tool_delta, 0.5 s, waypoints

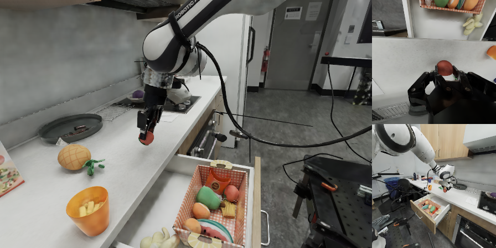R -148 300 545, -30 94 -15, -26 -23 -94, 49. Camera 577, -2 44 90, 100 4 0

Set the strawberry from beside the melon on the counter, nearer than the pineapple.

R478483527503505502459
